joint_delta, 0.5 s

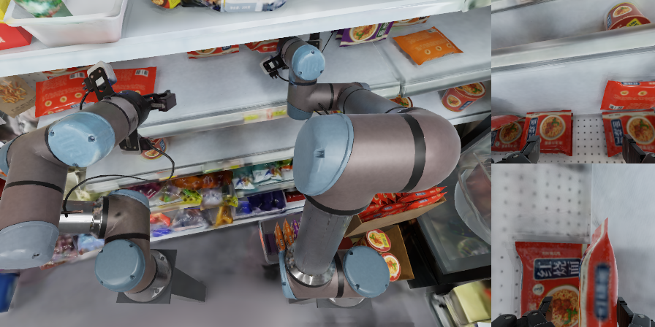R joints 92 -74 110 -189 -82 -94, 709 -106 84, 88 19 -43, -42 -9 -90, 71. L joints 11 -148 126 -86 -35 -69, 373 230 180, 84 -1 -55, 0 100 -1, 88. Camera -97 -25 678, 48 3 -87, 2 -100 -2

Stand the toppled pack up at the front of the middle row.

R500486506543498493438
